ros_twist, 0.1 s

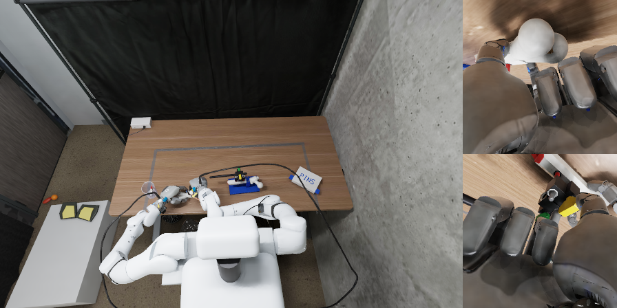R 394 205 104, 0 13 -99, -100 3 1, 28, tips -62 -145 232, -59 -182 233, -30 -144 134, -9 -147 131, 10 -154 123. L 407 258 19, 10 -52 -85, 99 3 10, 25, tips -60 151 223, -61 188 225, -30 153 127, -9 155 123, 10 161 115. Camera -190 -2 1392, 54 -2 -84, -5 -100 -1

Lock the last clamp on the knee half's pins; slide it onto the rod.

right_twist: {linear: {x: -0.005, y: 0.010, z: 0.008}, angular: {x: -0.25, y: -0.01, z: 0.57}}
right_gripper: {position: 0.000}
right_thumb: {thumb_x: 0.000, thumb_y: 0.000, thumb_z: 0.000}
right_index: {index_x: 0.000, index_y: 0.000, index_z: 0.000}
right_middle: {middle_x: 0.000, middle_y: 0.000, middle_z: 0.000}
right_ring: {ring_x: 0.000, ring_y: 0.000, ring_z: 0.000}
right_little: {little_x: 0.000, little_y: 0.000, little_z: 0.000}
left_twist: {linear: {x: 0.009, y: 0.002, z: 0.007}, angular: {x: 0.00, y: 0.00, z: 0.00}}
left_gripper: {position: 0.000}
left_thumb: {thumb_x: 0.000, thumb_y: 0.000, thumb_z: 0.000}
left_index: {index_x: 0.000, index_y: 0.000, index_z: 0.000}
left_middle: {middle_x: 0.000, middle_y: 0.000, middle_z: 0.000}
left_ring: {ring_x: 0.000, ring_y: 0.000, ring_z: 0.000}
left_little: {little_x: 0.000, little_y: 0.000, little_z: 0.000}
